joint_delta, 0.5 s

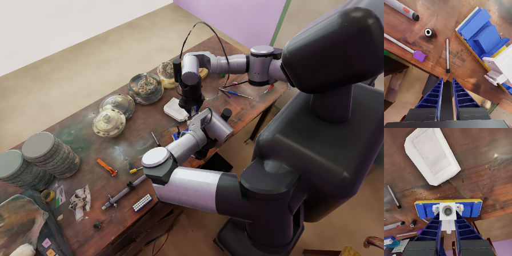R joints -82 -18 59 -45 -72 85 -26, 454 -50 100, 1 -1 -100, -37 -93 0, 28. L joints -66 37 -78 -112 51 88 -28, 294 76 55, 20 10 -98, 43 -90 0, 26. Camera 49 386 910, 37 -39 -85, -72 -69 0

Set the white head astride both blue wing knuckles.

R508508505515505487493472 L500500500500500500500499
